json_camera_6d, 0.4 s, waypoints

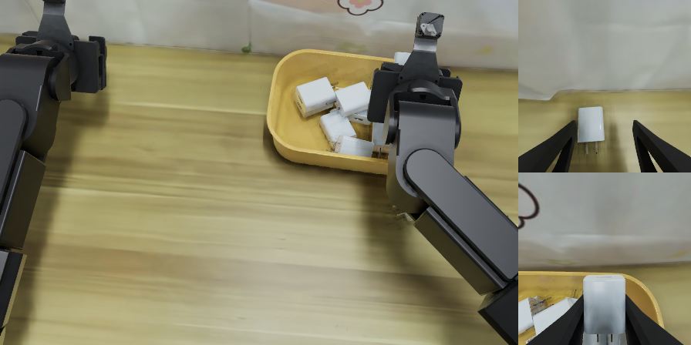R 195 -128 788, 12 -49 86, 99 12 -8, 36. L -247 -169 832, 7 -39 92, 99 9 -4, 57. Camera 763, 0 -41 -91
{"right": {"position": [0.195, -0.128, 0.788], "rotation": [0.065, -0.865, -0.497, 0.990, 0.118, -0.076], "gripper": 0.036}, "left": {"position": [-0.247, -0.169, 0.832], "rotation": [0.070, -0.917, -0.392, 0.995, 0.093, -0.041], "gripper": 0.057}}

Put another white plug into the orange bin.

{"right": {"position": [0.193, -0.132, 0.790], "rotation": [0.077, -0.865, -0.496, 0.989, 0.129, -0.071], "gripper": 0.021}, "left": {"position": [-0.269, -0.166, 0.850], "rotation": [0.015, -0.928, -0.373, 1.000, 0.019, -0.007], "gripper": 0.057}}
